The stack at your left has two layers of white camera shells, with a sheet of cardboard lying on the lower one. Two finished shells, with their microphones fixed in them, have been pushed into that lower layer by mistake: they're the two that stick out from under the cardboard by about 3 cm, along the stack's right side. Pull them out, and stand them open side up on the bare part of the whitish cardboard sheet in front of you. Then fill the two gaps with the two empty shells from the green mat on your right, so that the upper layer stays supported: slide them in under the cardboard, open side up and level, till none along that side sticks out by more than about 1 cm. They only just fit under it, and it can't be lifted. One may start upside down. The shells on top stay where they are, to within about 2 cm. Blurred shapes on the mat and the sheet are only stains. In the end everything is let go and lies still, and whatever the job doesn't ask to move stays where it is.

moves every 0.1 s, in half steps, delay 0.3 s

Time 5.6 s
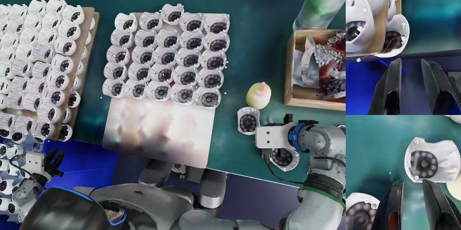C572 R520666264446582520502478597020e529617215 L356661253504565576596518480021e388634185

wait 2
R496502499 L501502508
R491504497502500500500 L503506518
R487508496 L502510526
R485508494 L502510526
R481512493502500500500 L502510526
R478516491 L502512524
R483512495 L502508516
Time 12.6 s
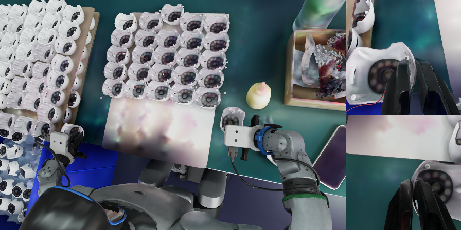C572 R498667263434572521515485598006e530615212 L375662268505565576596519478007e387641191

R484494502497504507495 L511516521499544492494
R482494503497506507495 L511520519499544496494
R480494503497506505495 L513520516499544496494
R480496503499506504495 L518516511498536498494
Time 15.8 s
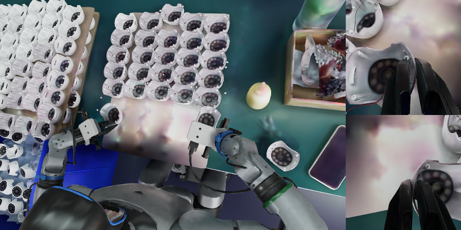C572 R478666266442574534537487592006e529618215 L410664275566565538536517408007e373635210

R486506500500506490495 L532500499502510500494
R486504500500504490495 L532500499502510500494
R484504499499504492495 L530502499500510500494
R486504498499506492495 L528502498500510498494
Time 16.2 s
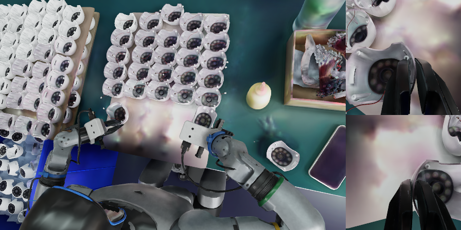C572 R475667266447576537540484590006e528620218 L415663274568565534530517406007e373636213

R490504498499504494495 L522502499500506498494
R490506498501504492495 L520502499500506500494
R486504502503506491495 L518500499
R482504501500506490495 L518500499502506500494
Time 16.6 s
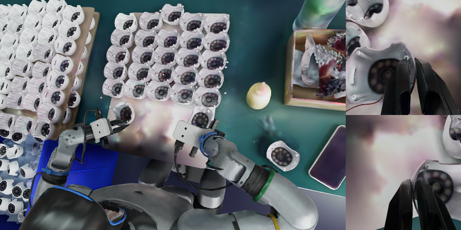C572 R472667267452579539542482589006e527623223 L420664274570565530524518405007e373636216

R490504500501504492495 L516500500
R494506499501504492495 L510504502
R494508501501502494495 L508506501
R492508499501502496495 L504510501
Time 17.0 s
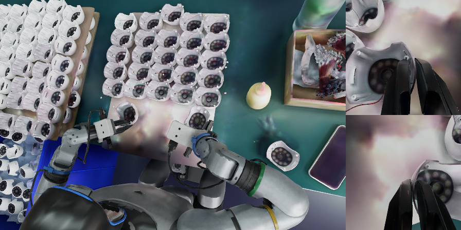C572 R470668267457581541544480587006e524626227 L423664274571565528521518404007e373636217

R496506503 L505510503
R496508501501502496495 L505508503
R494508501 L505508503502502498494
R494506501 L505504503
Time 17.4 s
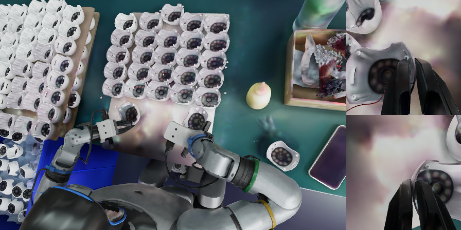C572 R469669267460581542546478586006e522629229 L424666274571565527520518404007e373637218

R498506502 L505504503
R498506500 L504506501
R498506500 L504506501
R498506502 L506506501
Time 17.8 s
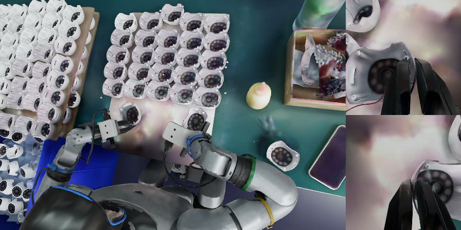C572 R468671267462582542546477586006e521630230 L424667274571566527519518404007e373637218

R496506503 L507506503
R499508504 L507506503
R498508502 L505506503
R496508503 L505506503
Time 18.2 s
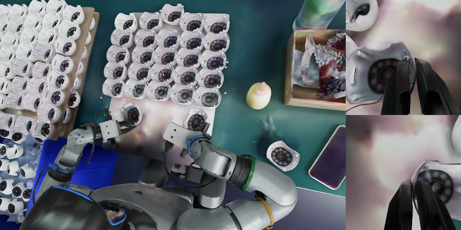C572 R468672267462582542546478586006e521630229 L424669274571566526519518403007e374638218

R496504503e501492506 L505504503
Re501492506 L505502503
L504500501
R497502496 L504500501
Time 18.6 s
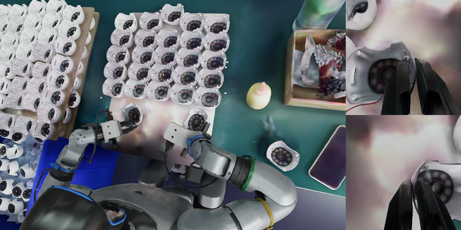C572 R468673267462582542546477586006e521631229 L424670274571565526519519404007e374638218

R499502496
R499502496
R499502496
hold
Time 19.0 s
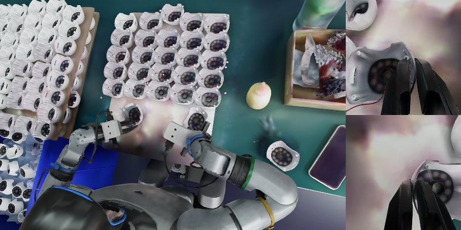C572 R468673268462582543546476585006e522630230 L424670274571565527519519404007e374639218

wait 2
R500502498500500498515 L500500498498500500514
R500502498500500498515 L500500498498500500514
R500500500500500498511 L500500500500500500510
R499496504
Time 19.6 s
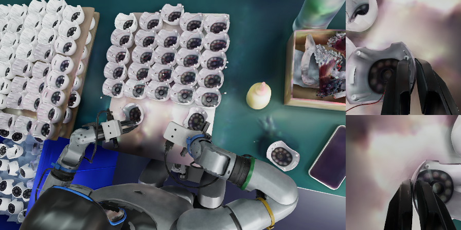C572 R468673268462582543546476585006e522630230 L425670274571565527519519404007e374639218

R499496504
R499496504
R499496504
R502486500 L494490499
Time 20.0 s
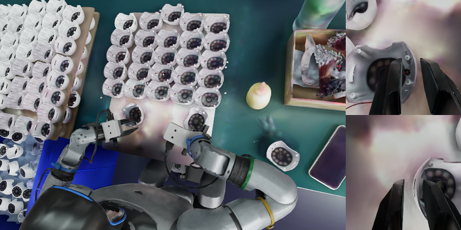C572 R468674267463583542545477586019e521630230 L425670274571565526519518404020e374639218

R508476497 L488482498
R511470494 L483476497500498498500
R513470494498502502500 L481474497
R517474493493502505500 L481474497502496498500
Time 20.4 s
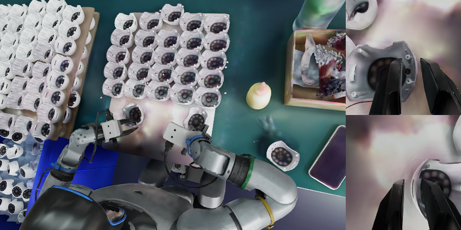C572 R468673267463582543546476586019e521630230 L424670274571565527520518404020e374639218

R523476492487502508500 L481472497
R525482490480502513500 L479478497502494498500
R525486492476504518500 L477486497502488498500
R527492494473506518500 L475492498502486498500
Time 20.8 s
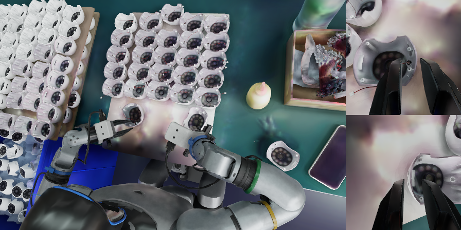C572 R471668266462583541546479586019e524625228 L420666273571565528522518404020e373637215

R528490498474506518500 L476494500502486498500
R530490497474506518500 L474494500502484498500
R534492497474508516500 L473494498501484496500
R534492497474508516500 L473494498501484496500
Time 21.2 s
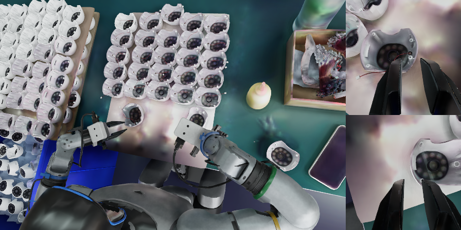C572 R475666263455585528549498587019e527620223 L416664272569564533528518406020e374636211

R534492497474506516500 L474494500502486498500
R536494496476506516500 L473496498500484498500
R538496494478506514500 L473498498499484496500
R538496494483506511500 L473498498499484496500
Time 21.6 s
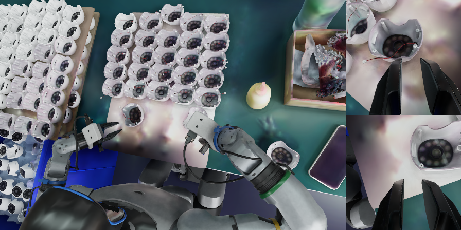C572 R480665261446583515551518584019e528616221 L412664272567563540537518409020e375636207

R538496494485506508500 L471498498502484498500
R538496494487506508500 L471498498500484498500
R540498494489506506500 L471498498500482498500
R539498492493506505500 L472498500499482496500
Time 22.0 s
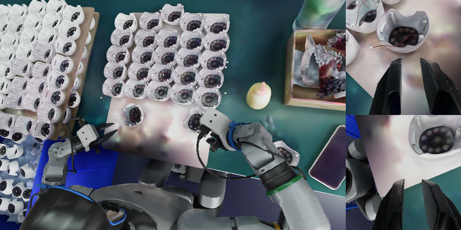C572 R485664260440580507551532580019e529614219 L408664272565562545544517412020e376636203

R539498492495506505500 L469500499499482496500
R540498494496506503500 L469500499500484498500
R540498494498506502500 L469500499500484498500
R540498494 L470498501500484498500
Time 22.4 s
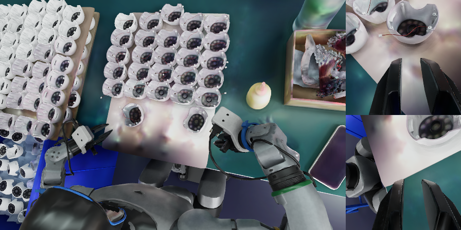C572 R491663257436577502551541576019e529612217 L402663271560561552554517418020e377636200

R539498492502504500500 L470498503498482498500
R540498494504504499500 L470500503498482498500
R540498494504506499500 L468502501498482498500
R538498496506506499500 L468502501498482498500
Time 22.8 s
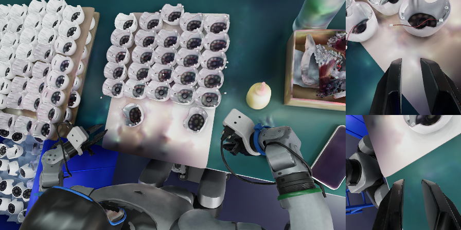C572 R496663255434575502552543574019e530611214 L398663272556560558561517423020e378636198

R540498494508506497500 L468500501498482498500
R540496494508504497500 L468500503498482498500
R540496494508504497500 L468502505498482500500
R540496496510504496500 L469502507498482500500
